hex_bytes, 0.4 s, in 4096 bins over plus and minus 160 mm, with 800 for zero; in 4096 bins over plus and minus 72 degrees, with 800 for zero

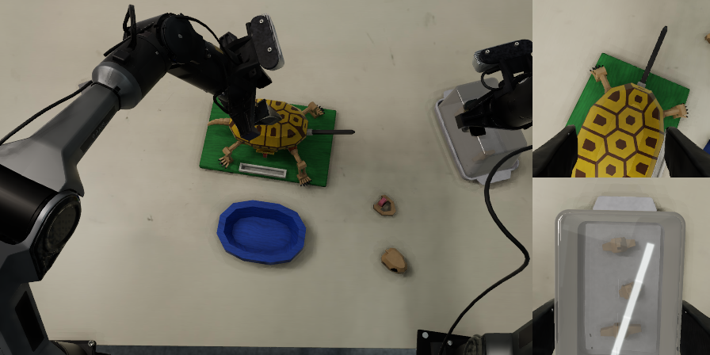R 349 784 372, -7 97 24, 97 1 24, 76. L -7 716 371, 56 82 8, 22 -5 -97, 59. Camera 865, -1 94 33, 100 1 0

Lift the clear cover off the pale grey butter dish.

855BDF7B4800805801518800800800800800800667
